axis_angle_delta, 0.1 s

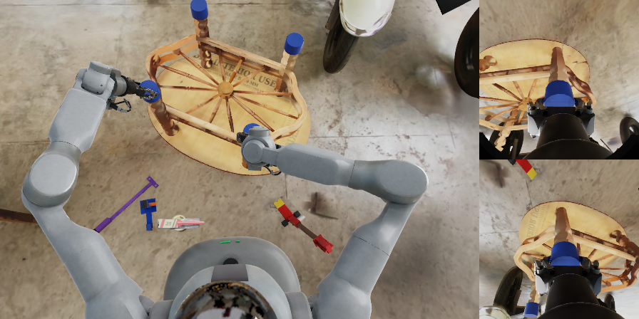R 570 -82 437, 51 -2 -86, 4 100 0, 75. L 763 319 443, 45 -28 -85, 53 85 0, 75. Camera 149 -5 1426, 31 -3 -95, -1 -100 2

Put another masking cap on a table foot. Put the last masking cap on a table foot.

right position: 0.0 0.0 0.0; rotation: -0.50 0.47 0.73 0.1; gripper: 6.7
left position: 0.0 0.0 0.0; gripper: 6.7
